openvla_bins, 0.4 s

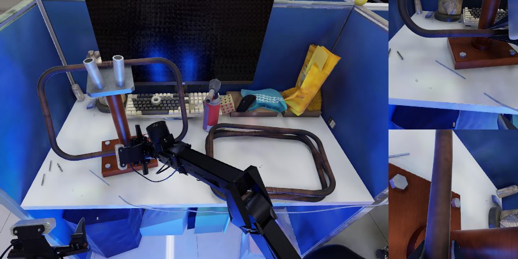R -237 71 792, -85 4 53, -13 -98 -14, 19. L -329 235 566, -7 -52 85, 100 -7 4, 88. Camera 719, 4 -70 -72

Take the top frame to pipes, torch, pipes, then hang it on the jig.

128 128 132 129 126 128 0 128 128 128 128 128 128 255
